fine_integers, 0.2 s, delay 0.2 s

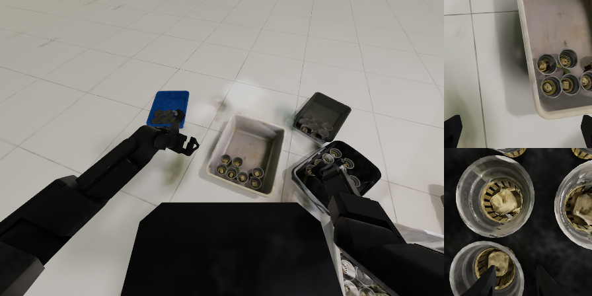R 482 -485 61, 34 -21 -91, -79 -59 -16, 33. L 525 167 304, 42 -39 -82, -49 -86 15, 98. Base. Camera 219 26 785, 50 0 -87, 0 -100 0
48168,-48473,6082,27028,-13991,6401,3294,52526,16746,30405,26689,-6416,7599,9801,0,0,0

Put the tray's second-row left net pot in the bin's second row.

48247,-48836,5445,27000,-14065,6258,0,52518,16734,30386,26688,-6419,7588,9995,0,0,3
